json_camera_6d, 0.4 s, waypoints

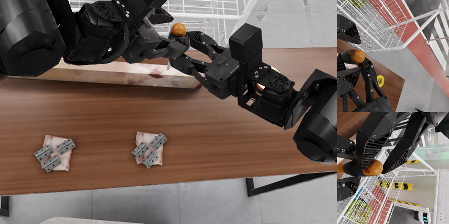R 14 -143 780, -69 -50 52, 70 -65 30, 31. L 18 -159 734, 55 -21 81, 57 81 -17, 48. Camera 976, 14 -30 -94
{"right": {"position": [0.014, -0.143, 0.780], "rotation": [-0.191, -0.573, -0.797, 0.698, -0.650, 0.300], "gripper": 0.031}, "left": {"position": [0.018, -0.159, 0.734], "rotation": [0.619, -0.550, -0.561, 0.565, 0.808, -0.168], "gripper": 0.048}}

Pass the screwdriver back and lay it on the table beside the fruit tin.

{"right": {"position": [0.013, -0.144, 0.778], "rotation": [-0.188, -0.569, -0.801, 0.698, -0.651, 0.298], "gripper": 0.015}, "left": {"position": [0.015, -0.156, 0.728], "rotation": [0.620, -0.550, -0.560, 0.564, 0.808, -0.170], "gripper": 0.050}}
